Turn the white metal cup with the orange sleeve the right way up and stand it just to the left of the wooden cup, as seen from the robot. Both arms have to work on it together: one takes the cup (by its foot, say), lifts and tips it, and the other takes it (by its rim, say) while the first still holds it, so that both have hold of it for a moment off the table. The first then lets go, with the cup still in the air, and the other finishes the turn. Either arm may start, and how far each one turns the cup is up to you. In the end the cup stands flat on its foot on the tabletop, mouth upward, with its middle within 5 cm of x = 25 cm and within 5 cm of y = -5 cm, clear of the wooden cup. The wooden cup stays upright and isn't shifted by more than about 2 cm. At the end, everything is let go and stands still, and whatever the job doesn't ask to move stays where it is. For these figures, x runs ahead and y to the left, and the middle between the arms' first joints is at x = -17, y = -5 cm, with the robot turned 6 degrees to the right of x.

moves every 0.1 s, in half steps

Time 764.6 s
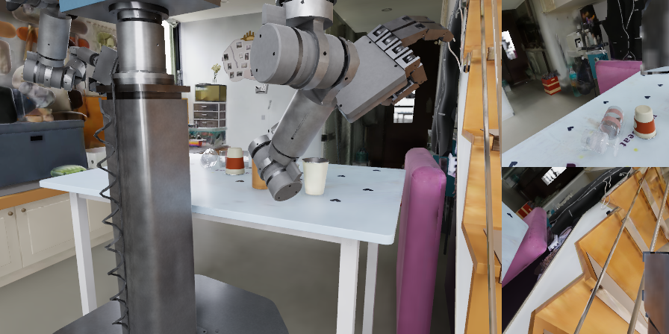C511 R566493437552535578417500556162e525489376 L393493577552535578585468457168e343483540

L502500502e502500500
L510502503498496498500e505502497
L521504509495492495500e509506493
L532506515493490493500e515506492
L542506520491486491500e520508489
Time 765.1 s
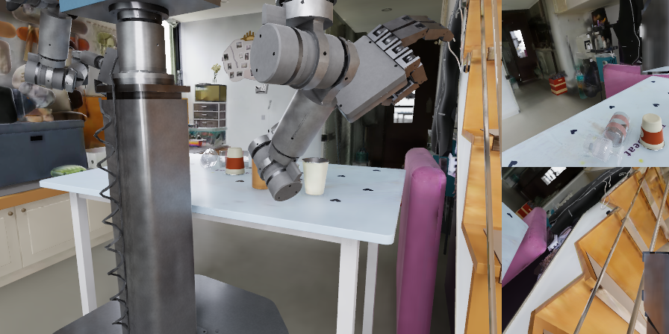C511 R566493437552535578417500556162e525489376 L398494580548535580586462465168e346484538

L549508525488482488500e524510485
L554510530486480488500e529510484
L560512533484476488500e533510481
L566516536482474485500e538512477
L569520538480472485500e540510476
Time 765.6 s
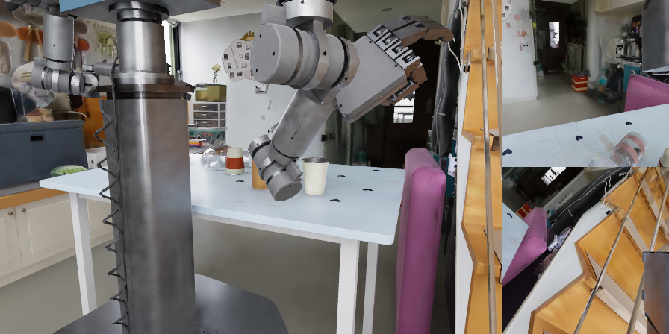C511 R566493437552535578417500556162e525489376 L414497591533543584585448493168e355487533

L570522534476472486500e542508474
L572526535473470488500e546506472
L574532531473470488500e549504471
L575536525471472488500e549502469
L576540519469472489500e551498469
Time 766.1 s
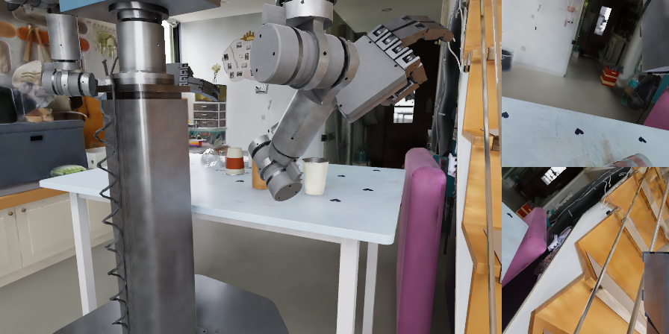C511 R566493437552535578417500556162e525489376 L433506601514561578574442533168e367488525

L575542515469470493500e551496467
L576544505466472495500e549492467
L575544499466474495500e549490469
L574544491468476497500e549486467
L571544482468476499500e547484466
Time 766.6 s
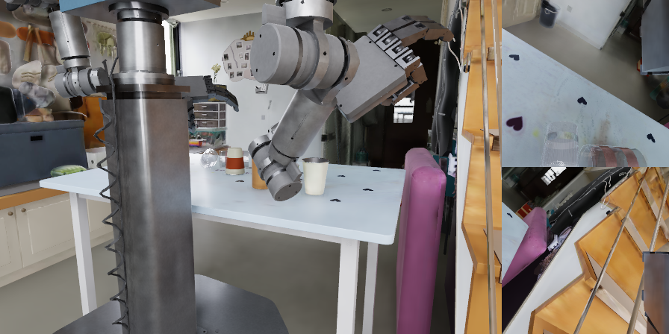C511 R566493437552535578417500556162e525489376 L452520602497583556558456569168e381485516

L571542474468478499500e545482466
L570538464470480500500e543480468
L566532461471482502500e541478470
L561528456473484504500e538478473
L555522454477486505500e534478473
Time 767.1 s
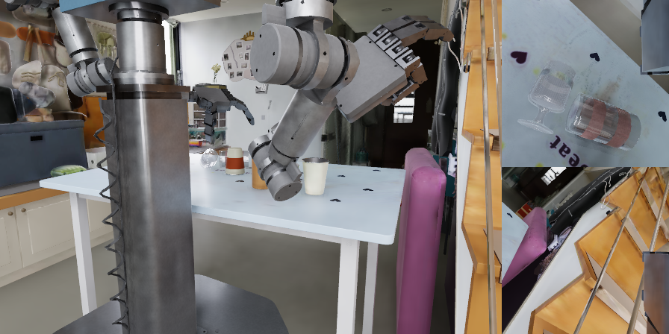C511 R566493437552535578417500556162e525489376 L468530593486595529543480588168e392480508

L554516451479490505500e532478476
L547514454479490505500e527478480
L541508457483490504500e523480481
L534504461485494504500e521482483
L530502464487496504500e516484486
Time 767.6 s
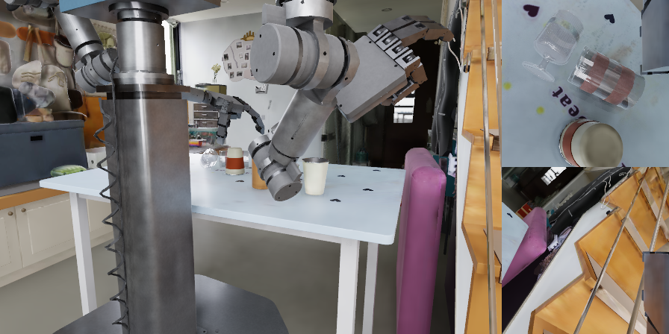C511 R566493437552535578417500556162e525489376 L478534582480597511536497593168e398475503

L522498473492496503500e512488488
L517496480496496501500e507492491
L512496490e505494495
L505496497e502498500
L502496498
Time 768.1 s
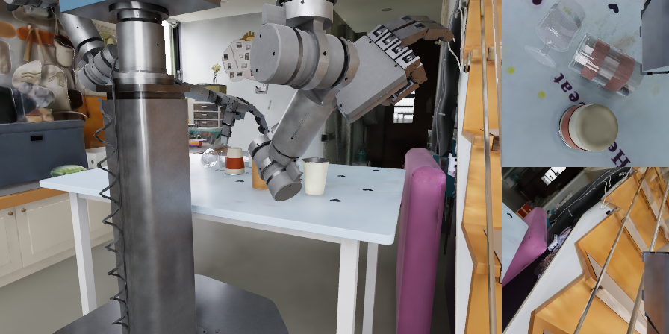C511 R566493437552535578417500556162e525489376 L482534577478597506533501594168e400473501

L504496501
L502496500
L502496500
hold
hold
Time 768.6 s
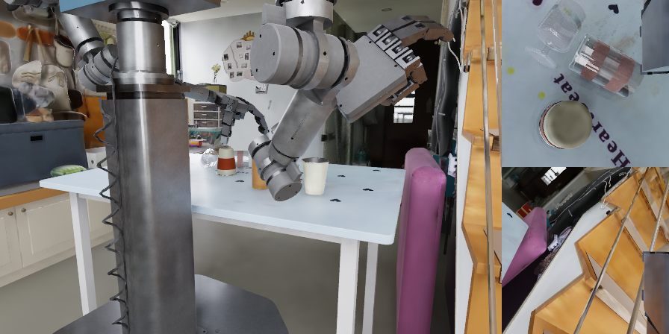C511 R566493437552535578417500556162e525489376 L482534577478597506533501594168e400473501

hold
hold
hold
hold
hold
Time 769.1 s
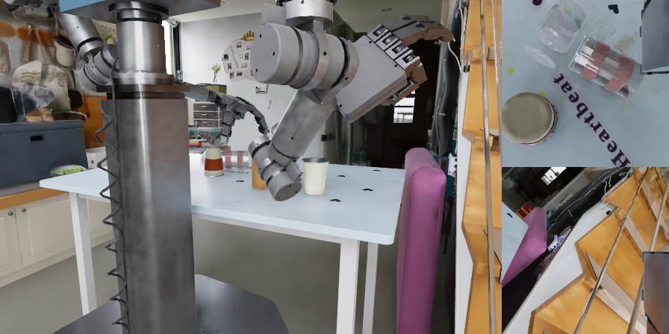C511 R566493437552535578417500556162e525489376 L482534577478597506533501594168e400473501

hold
hold
L488500498498500500494
L476500497498500500494
L470502498
L473502494e454536497
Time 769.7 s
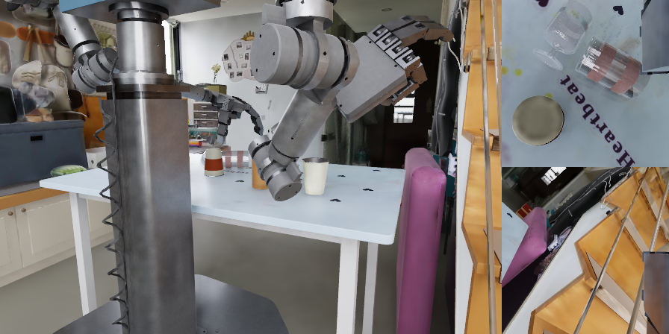C511 R566493437552535578417500556162e525489376 L478533577479598505533502594164e397475499

L478500497e452536507
L476506499
L474504496
L470504496
L470504496e453528505
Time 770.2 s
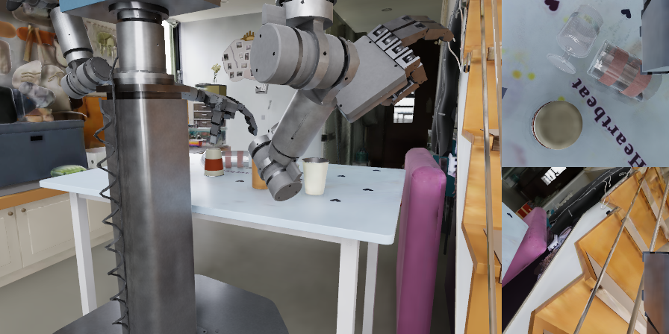C511 R566493437552535578417500556162e525489376 L471534575479598505533502594164e388482498

L478502497e452526513
L476508499504502503488
L476510497502500500488
L474510496
L475510494e465514503
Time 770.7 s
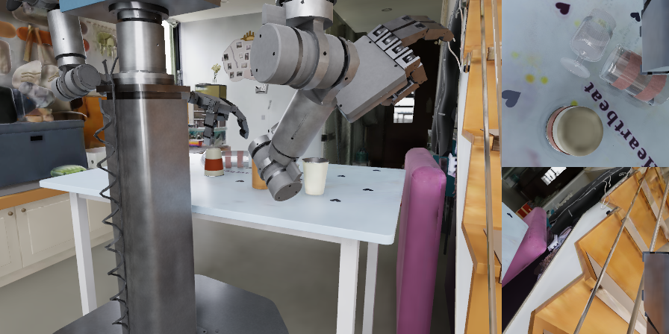C511 R566493437552535578417500556162e525489376 L465535574479598506533501594152e379486498

L482508495e471512508
L486516500500502502475
L490522499500500500475
L490526499500500500494
L490524497
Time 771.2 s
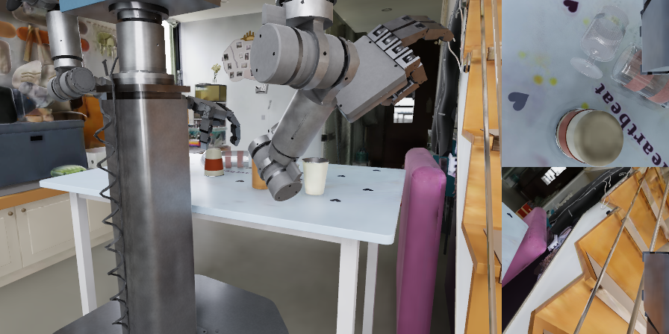C511 R566493437552535578417500556162e525489376 L461540574478597507533501594127e376488499

L494514499
L498514498500500500483
L498520500500500500483
L498520498
L500518500
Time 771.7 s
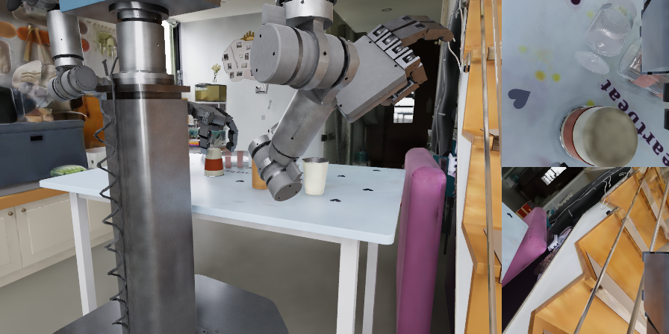C511 R566493437552535578417500556162e525489376 L461545573478597507534501594111e378487498

L500516500
L500514500e497502506
L500514498e495502505
L500508498
L500506500500500500483
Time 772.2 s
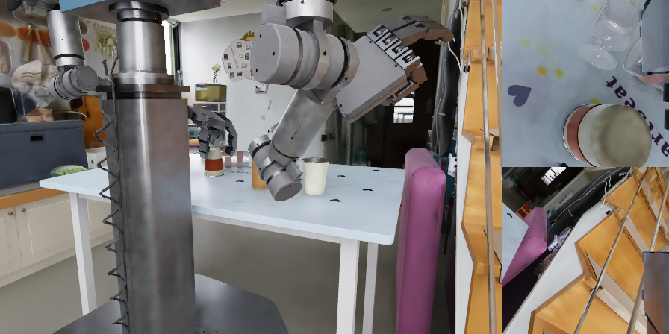C511 R566493437552535578417500556162e525489376 L460549573478597506534502594105e378487498

L500508500500500500483
L500510500500500500495
L500508500
L500506500
L500506500
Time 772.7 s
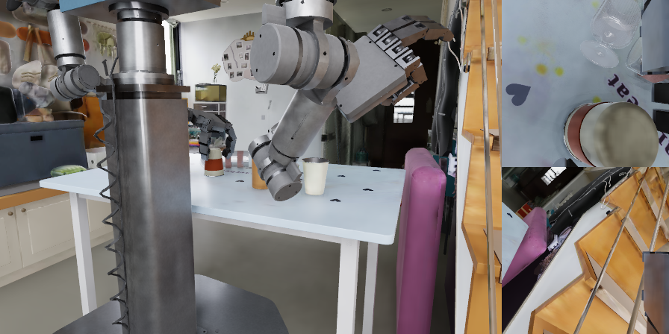C511 R566493437552535578417500556162e525489376 L460551573478597506534502594094e380486498

L500506500
L500506500e493504507
L500504500e491504509
L502504500
L500506500
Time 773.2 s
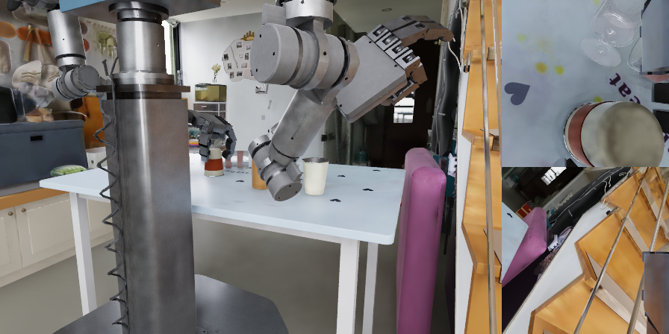C511 R566493437552535578417500556162e525489376 L460553573478597506534502594094e379486499

L500504500
L500504500
L500504500
L500504500
L500504500
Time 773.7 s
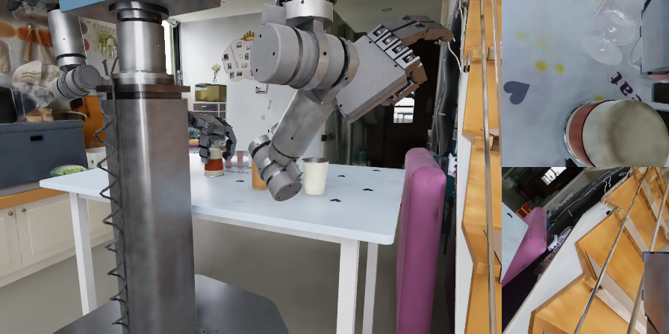C511 R566493437552535578417500556162e525489376 L460554573478597506534502594094e380486499

L500506500
L500506502
Le491504507
Le489504506
hold
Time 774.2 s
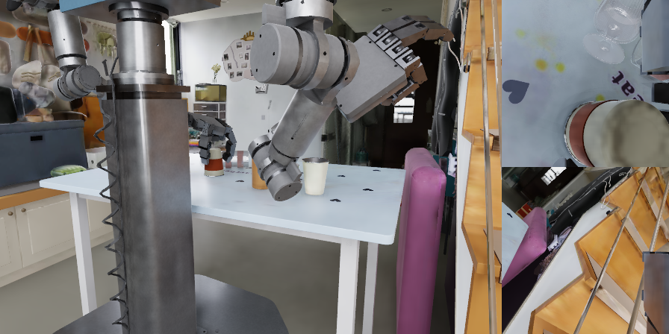C511 R566493437552535578417500556162e525489376 L460555573478597506533502594094e379486500

hold
hold
hold
hold
L500500500500500500460
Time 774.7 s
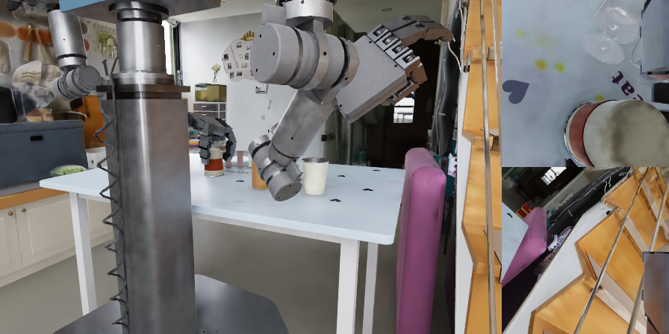C511 R566493437552535578417500556162e525489376 L460555573478597506533502594080e379486500

L500500500500500500460
L500500500500500500470
L500500500500500500477
L500500500500500500486
L500500498500500500495
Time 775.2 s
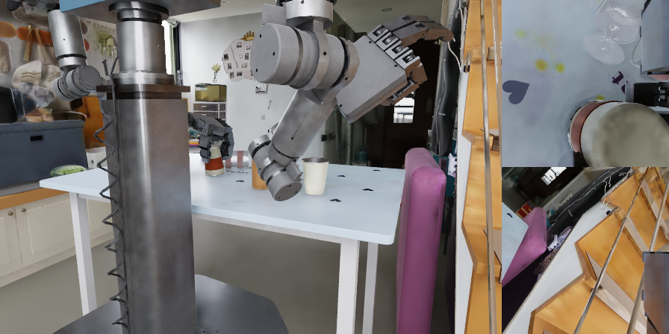C511 R566493437552535578417500556162e525489376 L460555573478597506533502594042e379487500

L500500500500500500495
L500500500500500500495
L502478498498498498505
L502456498494498497500
L503456496485494490500
L503460496478490483500
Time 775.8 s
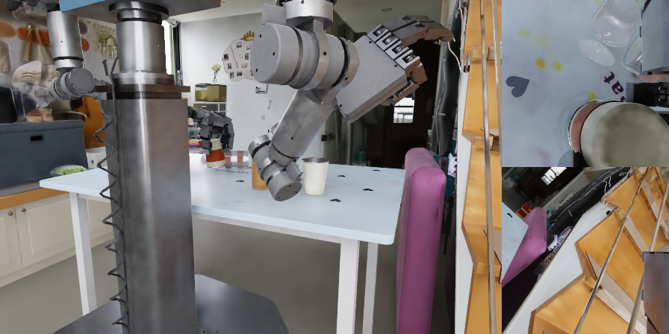C511 R566493437552535578417500556162e525489376 L461546573485599496529508595042e373488502

L503464496475488480500
L505466497475490480500
L505466495475490480500
L507466493475490480500
L509466491474490482500
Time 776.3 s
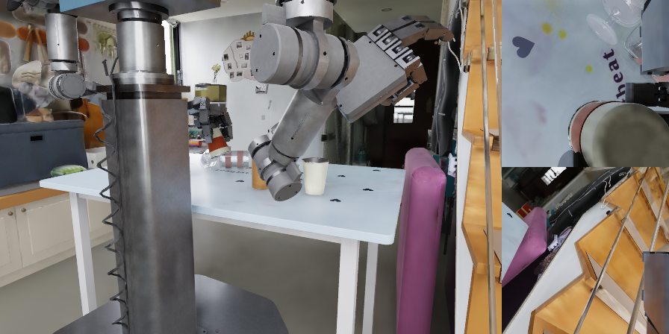C511 R566493437552535578417500556162e525489376 L463537571506595470522528593042e365490507

L509466491472488482500
L509468491475488480500
L512466490475490480500
L512464488475490480500
L512466484475490480500
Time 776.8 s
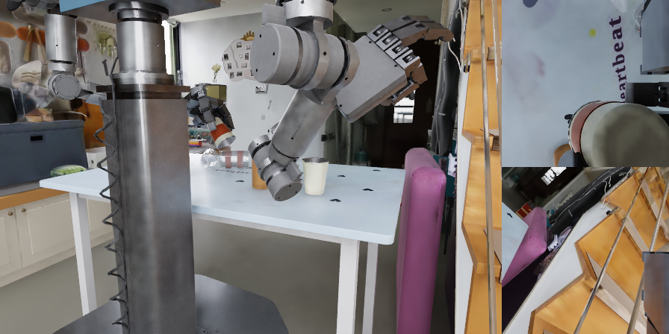C511 R566493437552535578417500556162e525489376 L466527568528581449520547586042e360491510

L516466484473488480500
L517466482475488480500
L517464482473488480500
L517464480473488480500
L519466479475490480500
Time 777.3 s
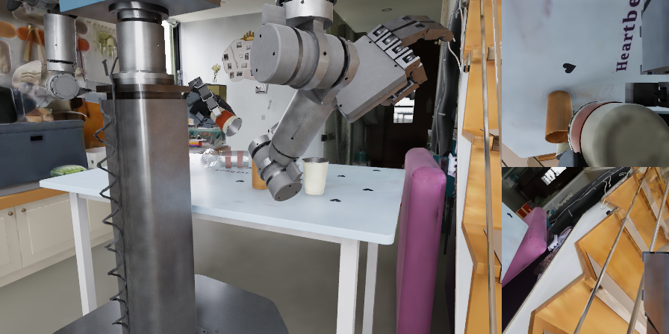C511 R566493437552535578417500556162e525489376 L471517563549558435522564574042e362491505

L521466479473490480500
L521464479473488480500
L522464477473488480500
L524464475473488480500
L526464475473488480500
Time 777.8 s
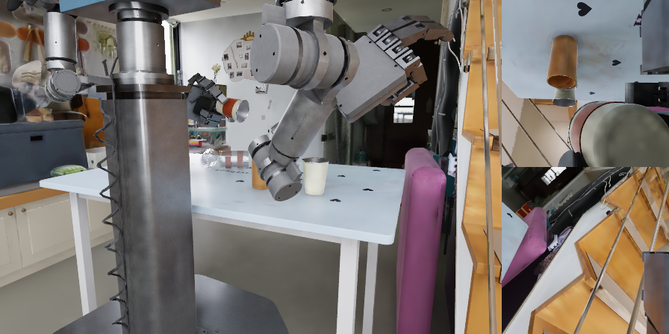C511 R566493437552535578417500556162e525489376 L477507557565529430528576558042e368489495

L526464475471488478500
L524466475473488480500
L514482486485494490500
L505496497
hold
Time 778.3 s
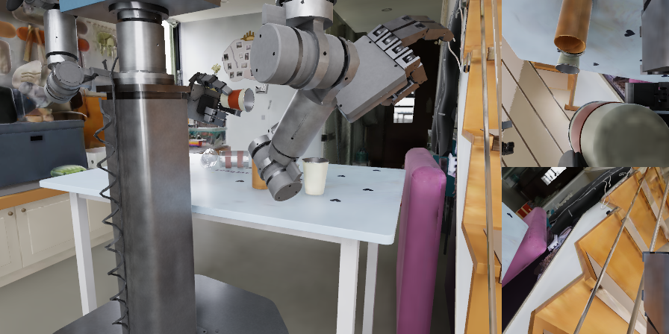C511 R566493437552535578417500556162e526489376 L481502553572511431534581548042e375486486

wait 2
R501502504e500500500
R504506517499496504500e503500505
R508512531501490508500e507502507
R511518548502486512500e508502511
R513524563502484514500e510502518
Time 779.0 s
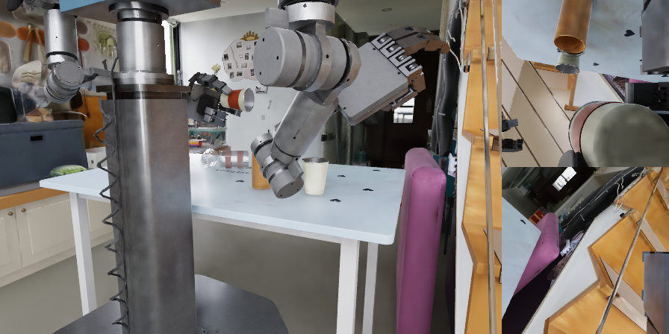C511 R568496444545538581414495550162e526489377 L481502553572511431534581548042e375486486

R511526576504480517500e511504522
R507528588503474521500e515502522
R502530597503472523500e519502523
R497530607502470525500e518502529
R487528613502466527500e520500529
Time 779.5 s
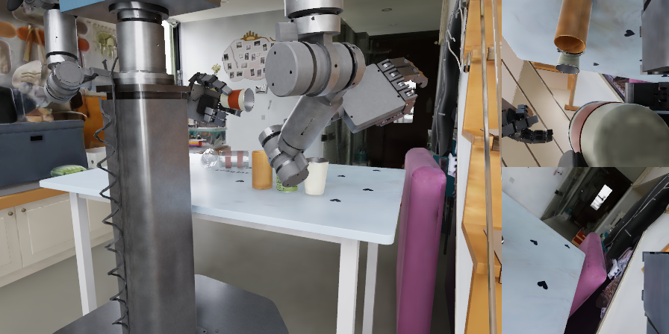C511 R569505472511543590407473524162e531490385 L481502553572511431534581548042e375486486

R479526618504464527500e522500531
R469522619504462529500e521498535
R456518619502460529500e521496533
R445512615504458529500e521496535
R437508610502458529500e521494535
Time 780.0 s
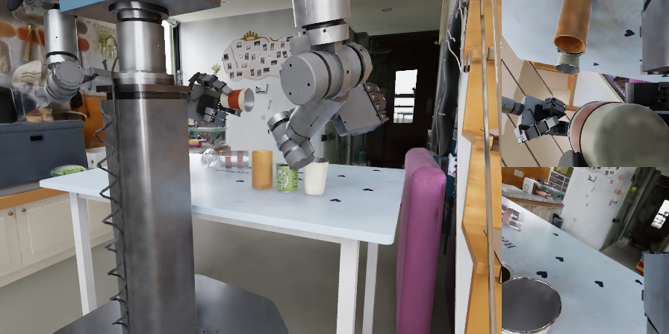C511 R557511505465537586416447488162e537489394 L481502553572511431534581548042e375486486

R428502603502458529500e521492537
R422496592502458527500e521490535
R417490581500460524500e519490533
R415486568499460524500e519490533
R413484558499460524500e520488529
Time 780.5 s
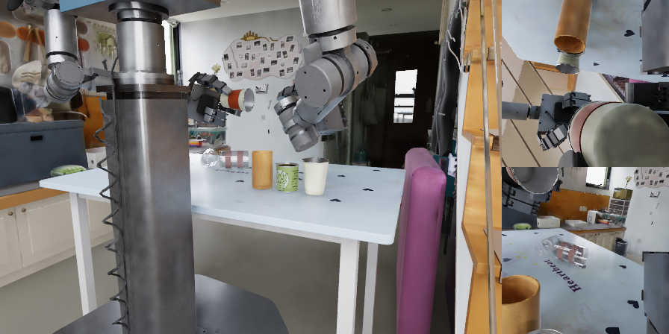C511 R535509527427522564443428460162e542487403 L481502553572511431534581548042e375486486

R416482546497464522500e516488529
R422482535497466518500e514488526
R429480526498470516500e513488524
R439482519496474514500e511490520
R446484512496478512500e510490518
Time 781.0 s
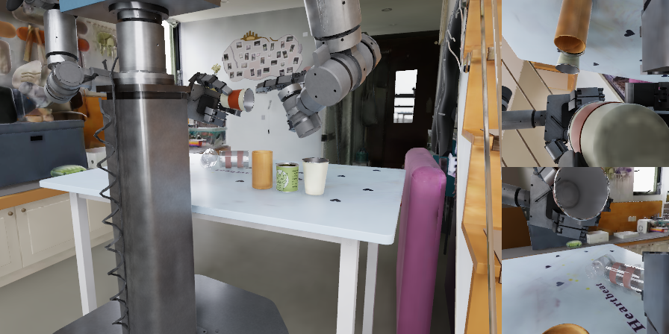C511 R515505535409510539469419450162e546484409 L481502553572511431534581548042e375486486

R456488508499482508500e508492513
R469490504499486506500e505494509
R484494502497492504500e503496505
R494496501e502498502
hold
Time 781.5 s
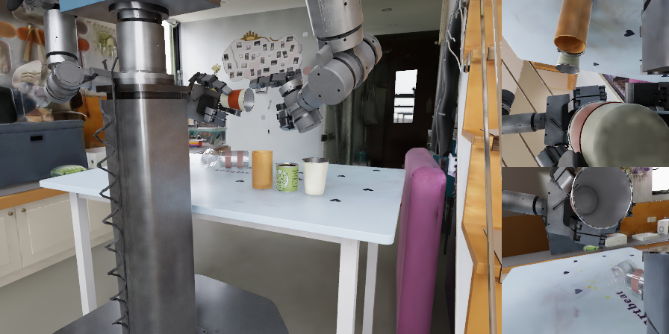C511 R509503536405506531478417448162e547483412 L481502553572511431534581548042e375486486

hold
hold
hold
R489500506502500500477
R480498511502500500477
R476498513500498500494
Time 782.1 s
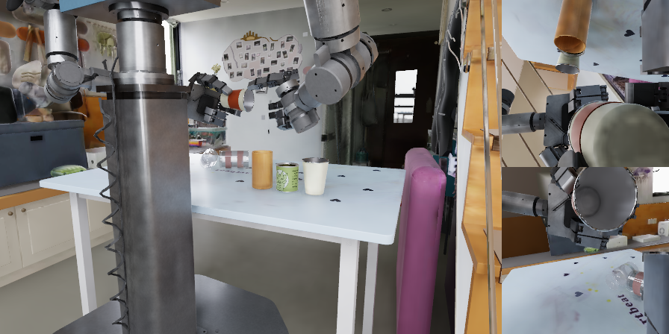C511 R506502538405506531478418447139e545482413 L481502553572511431534581548042e375486486

R476498513
R478498511500500500480
R480498509500500500479
R482496510500500502494
R484498510
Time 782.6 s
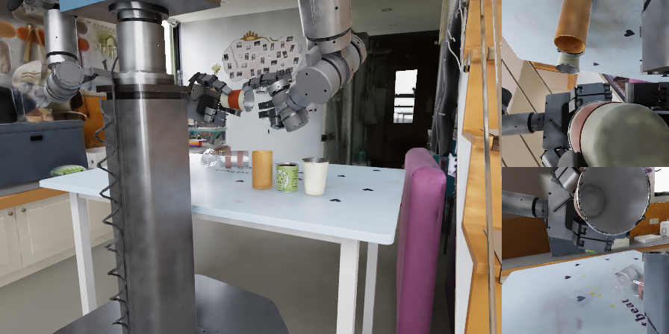C511 R501502540405505530479418448119e541482417 L481502553572511431534581548042e375486486

R485498508
R487498506
R489500506
R492500503
R493498503500498500479
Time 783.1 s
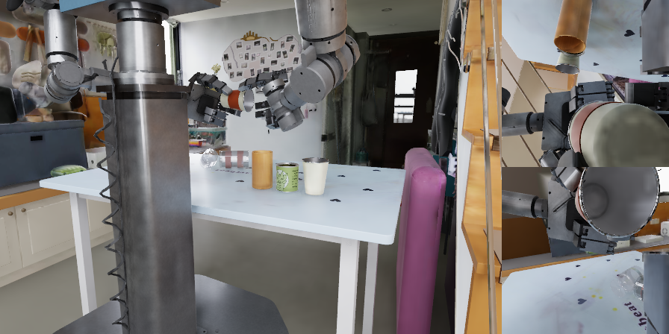C511 R498502542405505530479418448112e539482419 L481502553572511431534581548042e375486486

R491498505500498500479
R491498505500500500495
R493500503
R493500503
R493500503
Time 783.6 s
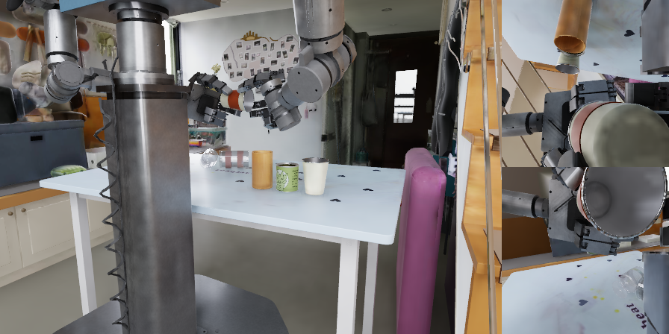C511 R496502543405505530479417448099e538481420 L481502553572511431534581548042e375486486

R493500503
R495500503
R495498503
R496498501
R496500501
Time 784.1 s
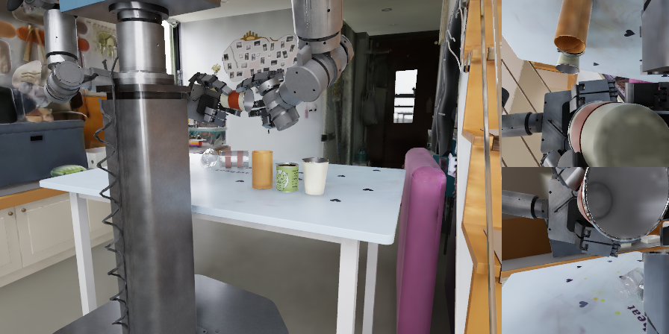C511 R495502544405505530479417448099e537481421 L481502553572511431534581548042e375486486

R496500501
R496500501
R495500503
R495500503
R496498501
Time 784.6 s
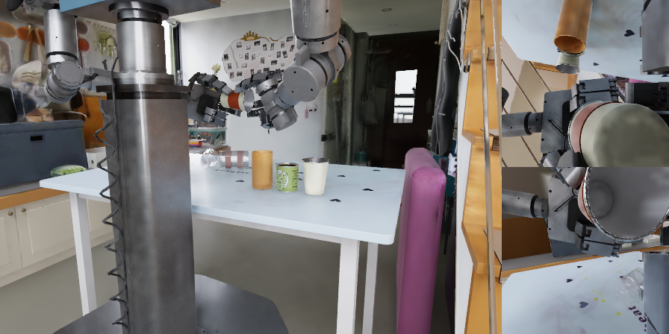C511 R494502544405505530479417448099e536481421 L481502553572511431534581548042e375486486

R496498501
R496500501
hold
R498500502500500500460
R498500502502500500460
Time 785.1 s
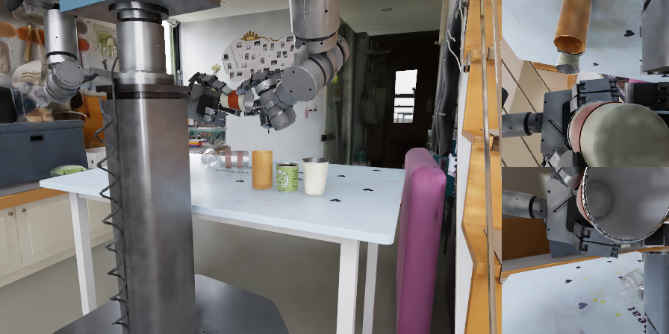C511 R494502545405505531479418448068e535481422 L481502553571511431534581548042e374486486

R498498500502500500476
R500500500500500498484
R500500500500500500491
R500500500500500500495
hold
hold
R500500500500500500506
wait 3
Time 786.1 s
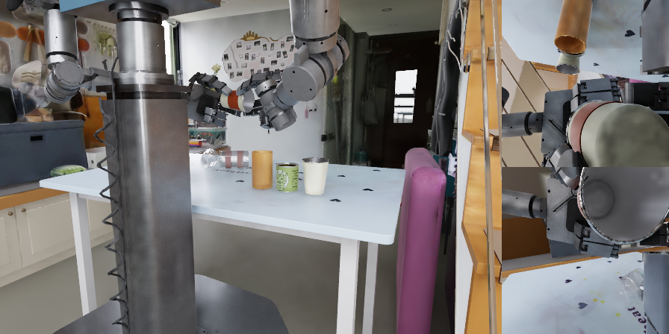C511 R493502545405505530479418447054e535481422 L481502553571511431534581548041e374486486

L500500500500500500540
L500500500500500500540
L500500500500500500540
L500500500500500500527
L498500500500500500508
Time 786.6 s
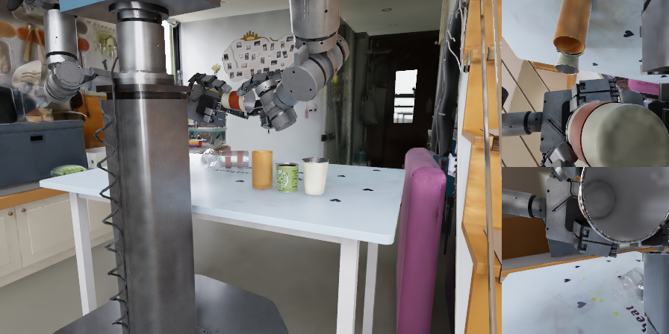C511 R494502545405506531478418448054e535481422 L481502553572510431534581548106e374486487

hold
hold
hold
L476468513
L454438528
L447428529502502500507
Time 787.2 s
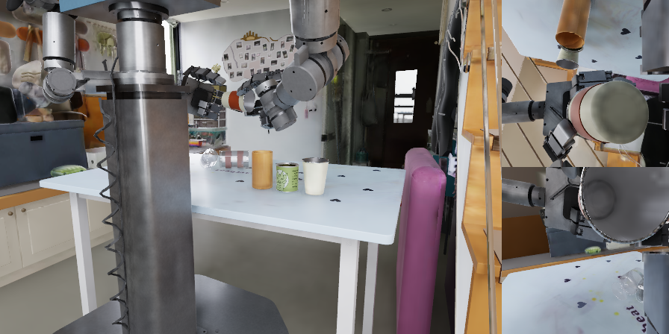C511 R494502545405506531478418448054e535481422 L474494557572510432533582547108e364489495

L445426528502500500507
L445426530502500500506e423506596
L445424530e422494608
L443428530
L445432530
